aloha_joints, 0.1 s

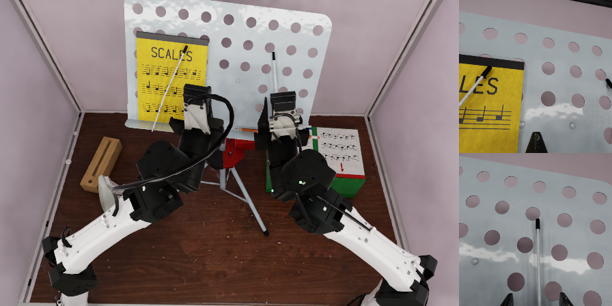R joints 59 96 116 -1 53 -22, 337 -107 571, 98 7 19, 5 -99 13, 37. L joints -62 111 135 0 -47 17, 344 29 588, 94 -21 27, -22 -97 2, 0. Camera -123 -12 1113, 53 0 -85, 1 -100 1
[-1.081, 1.936, 2.350, 0.008, -0.816, 0.294, 0.00, 1.022, 1.671, 2.021, -0.022, 0.920, -0.383, 0.39]

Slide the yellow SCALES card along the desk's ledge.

[-1.078, 1.939, 2.333, 0.012, -0.822, 0.297, 0.00, 1.017, 1.667, 2.021, -0.026, 0.923, -0.383, 0.38]
